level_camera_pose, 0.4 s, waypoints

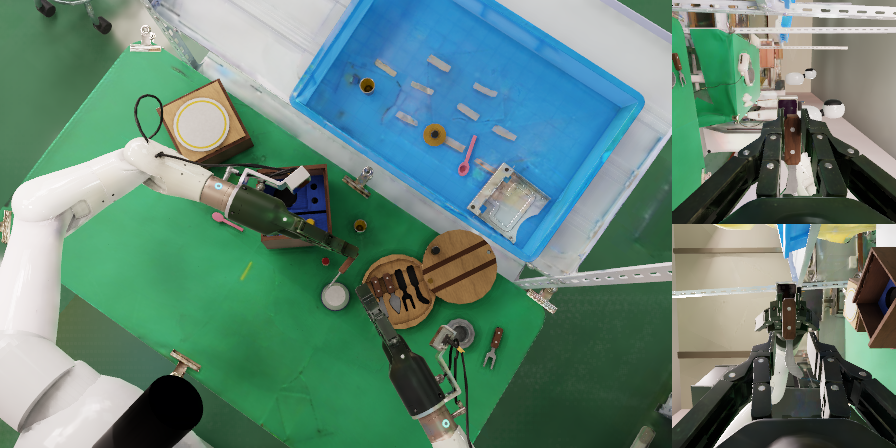R 49 1214 73, -49 -1 87, -1 100 0, 30. L 27 1212 147, 92 1 -40, 1 -100 -1, 16. Camera 1539, 0 99 16, 100 0 0
R512803268451499587499600500030 L507803287592501460501400499016

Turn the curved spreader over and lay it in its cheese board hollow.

R506803278449500586498600500031 L507803287592501460501400499000
